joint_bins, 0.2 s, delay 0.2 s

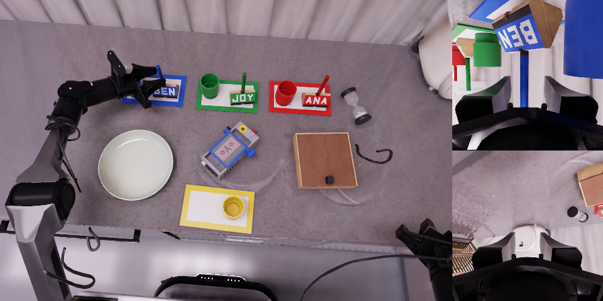R joints -34 48 -44 7 41 -9, 224 -430 192, 67 -38 -64, 49 87 0, 35. L joints 6 142 -121 -75 56 95, 614 185 86, 57 -74 -35, 79 61 -1, 39. Camera 152 -26 762, 35 1 -94, 5 -100 1

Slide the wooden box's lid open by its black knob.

128 128 128 128 128 128 107 129 126 131 127 128 129 120
